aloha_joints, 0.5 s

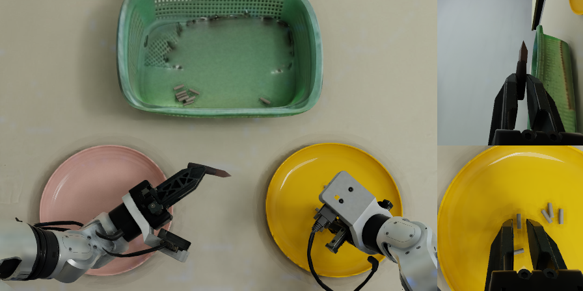R joints -17 -70 30 -11 42 36 35, 275 -155 33, 35 52 -78, 83 -56 -1, 14. L joints -65 54 -119 -13 13 22 58, 294 33 107, 65 -76 9, 11 -3 -99, 11. Camera 81 -18 927, 30 3 -95, 11 -99 0
[-1.137, 0.949, -2.072, -0.234, 0.223, 0.389, 1.016, 0.13, -0.299, -1.219, 0.530, -0.196, 0.729, 0.629, 0.618, 0.17]

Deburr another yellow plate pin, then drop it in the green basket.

[-1.137, 0.949, -2.072, -0.234, 0.223, 0.389, 1.016, 0.00, -0.311, -1.167, 0.577, -0.126, 0.667, 0.585, 0.637, 0.17]
